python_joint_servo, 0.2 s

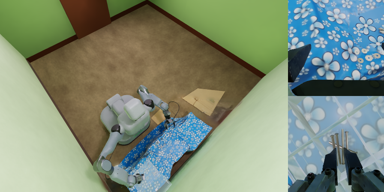R joints -113 -41 41 99 77 -14 -27, 457 -298 73, 17 30 -94, 87 -49 0, 11. L joints 121 -72 -71 -135 -26 29 34, 295 320 108, 77 -26 -59, -29 -96 4, 101. Camera 440 -253 1860, -36 31 -88, 66 76 0
right.servo_j([-1.970, -0.714, 0.720, 1.726, 1.349, -0.239, -0.477])
right.gripper.move(0.011)
left.servo_j([2.117, -1.249, -1.235, -2.350, -0.451, 0.511, 0.585])
left.gripper.move(0.101)

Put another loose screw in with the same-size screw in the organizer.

right.gripper.move(0.012)
